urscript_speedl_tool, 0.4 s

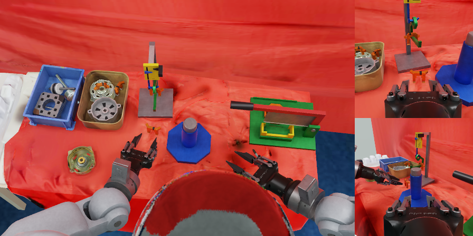R 150 981 391, -70 33 63, 67 0 75, 35. L -87 1068 492, 26 46 85, 96 0 -29, 45. Camera 1107, 0 89 46, 100 0 0

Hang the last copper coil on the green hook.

speedl(in_tool([0.000, 0.000, 0.000, 0.00, 0.00, 0.00]), a=5) # right
rq_move(170) # right
speedl(in_tool([-0.015, -0.001, 0.004, -0.01, 0.00, 0.02]), a=5) # left
rq_move(140) # left
